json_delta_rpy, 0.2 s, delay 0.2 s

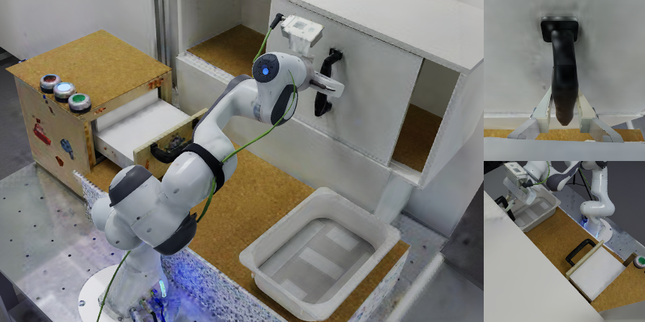R 548 -207 451, 87 0 -50, 0 -100 -1, 29. Camera -630 -853 1284, 59 47 -66, 65 -76 5

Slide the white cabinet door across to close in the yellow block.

{"arm": {"position": {"x": 0.1, "y": 28.3, "z": 0.5}, "grip": 0.00}}
